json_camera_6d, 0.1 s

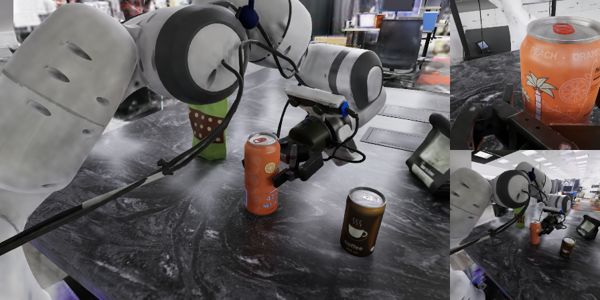R 62 45 571, -80 49 -34, -53 -34 78, 87. Camera 390, -4 -89 -46
{"arm": {"position": [0.062, 0.045, 0.571], "rotation": [-0.267, -0.805, -0.530, -0.532, -0.335, 0.778], "gripper": 0.087}}

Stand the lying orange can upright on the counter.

{"arm": {"position": [0.060, 0.037, 0.570], "rotation": [-0.270, -0.796, -0.542, -0.534, -0.344, 0.772], "gripper": 0.087}}
